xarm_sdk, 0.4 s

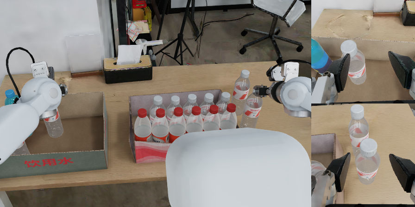R 649 -360 251, 78 -9 -61, -12 -99 0, 53. L 711 374 263, 79 13 -60, 16 -99 0, 52. Camera -178 116 986, 73 -8 -67, -11 -99 0
right.set_servo_cartesian([648.6, -359.9, 250.5, -179.7, -52.1, -7.1])
right.set_gripper_position(457)
left.set_servo_cartesian([711.0, 374.1, 263.0, 179.8, -53.1, 9.3])
left.set_gripper_position(456)

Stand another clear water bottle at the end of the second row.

right.set_servo_cartesian([648.7, -359.8, 250.8, -179.8, -52.1, -7.1])
right.set_gripper_position(463)
left.set_servo_cartesian([709.5, 392.4, 252.0, 180.3, -51.8, 8.9])
left.set_gripper_position(459)
